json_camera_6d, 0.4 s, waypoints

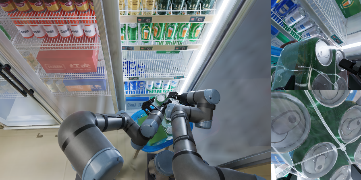R 246 65 1048, -40 11 91, -83 -47 -31, 88. L 176 94 1012, 38 -28 88, 61 -64 -47, 88. Camera 984, 2 -54 -84
{"right": {"position": [0.246, 0.065, 1.048], "rotation": [-0.393, 0.877, -0.278, -0.826, -0.469, -0.312], "gripper": 0.088}, "left": {"position": [0.176, 0.094, 1.012], "rotation": [-0.696, -0.715, 0.067, 0.611, -0.639, -0.467], "gripper": 0.088}}

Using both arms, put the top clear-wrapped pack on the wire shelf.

{"right": {"position": [0.226, 0.038, 1.050], "rotation": [-0.423, 0.863, -0.274, -0.800, -0.498, -0.333], "gripper": 0.088}, "left": {"position": [0.162, 0.064, 1.012], "rotation": [-0.667, -0.743, 0.053, 0.632, -0.603, -0.486], "gripper": 0.087}}
